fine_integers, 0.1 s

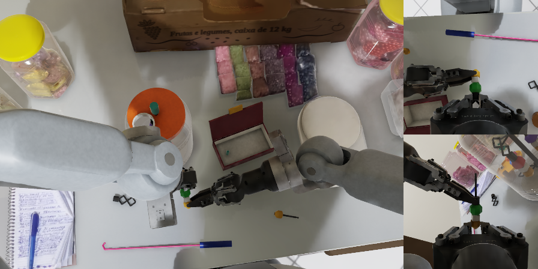R 252 50 84, -10 96 -25, 60 -14 -79, 17. L 282 62 113, 7 -16 -98, 4 99 -16, 12. Camera 100 53 980, 32 -6 -95, -17 -99 0
25165,4982,8393,-17174,-6499,-3643,1664,28248,6164,11349,453,30589,-2502,1204

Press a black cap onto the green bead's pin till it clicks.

25097,4951,8140,-17247,-6517,-3617,3286,27935,6237,11272,440,30689,-2508,0
